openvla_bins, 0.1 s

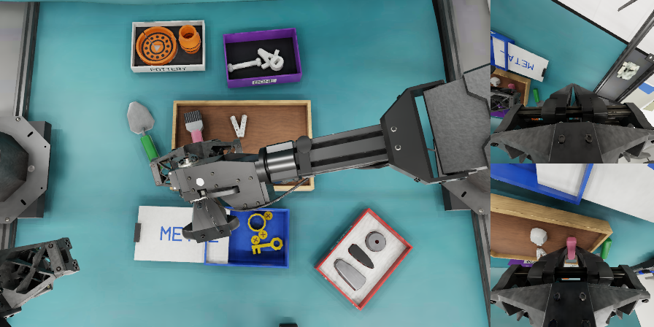R -84 -17 652, -7 -18 98, -97 22 -3, 19. L -288 159 499, 1 20 98, -91 42 -7, 0. Camera 673, 0 -20 -98

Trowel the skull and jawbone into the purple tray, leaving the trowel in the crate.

128 128 128 128 128 128 0 128 128 128 128 128 128 0
